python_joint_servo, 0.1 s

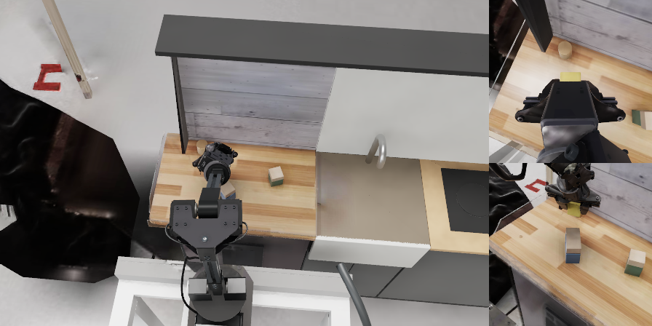R joints 4 -1 45 29 18 -42, 309 40 91, 52 18 -83, 32 -95 0, 27. Camera -239 -61 995, 51 3 -86, 6 -100 0
arm.servo_j([0.068, -0.024, 0.783, 0.511, 0.323, -0.728])
arm.gripper.move(0.027)

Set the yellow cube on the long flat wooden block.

arm.servo_j([-0.037, -0.162, 0.947, 0.751, 0.335, -1.029])
arm.gripper.move(0.016)
